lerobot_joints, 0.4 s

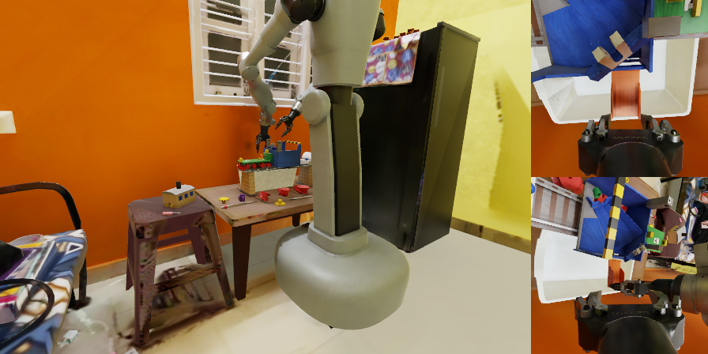R joints 6 56 -86 64 -57 38 18, 521 -77 332, 2 69 -72, -17 71 68, 79. L joints 12 -77 64 -55 60 -28 49, 559 34 208, 24 0 -97, 8 100 2, 50. Camera -814 885 450, 81 -53 -25, -54 -84 1
{"right_j1.pos": 6.1, "right_j2.pos": 55.9, "right_j3.pos": -85.7, "right_j4.pos": 63.7, "right_j5.pos": -56.6, "right_j6.pos": 38.5, "right_j7.pos": 18.1, "right_grip.pos": 77, "left_j1.pos": 12.5, "left_j2.pos": -77.0, "left_j3.pos": 64.4, "left_j4.pos": -54.9, "left_j5.pos": 59.7, "left_j6.pos": -27.8, "left_j7.pos": 48.5, "left_grip.pos": 49}

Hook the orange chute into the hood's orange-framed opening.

{"right_j1.pos": 6.1, "right_j2.pos": 55.9, "right_j3.pos": -85.7, "right_j4.pos": 63.7, "right_j5.pos": -56.6, "right_j6.pos": 38.5, "right_j7.pos": 18.1, "right_grip.pos": 78, "left_j1.pos": 12.1, "left_j2.pos": -77.1, "left_j3.pos": 65.5, "left_j4.pos": -55.3, "left_j5.pos": 60.9, "left_j6.pos": -29.1, "left_j7.pos": 47.4, "left_grip.pos": 7}
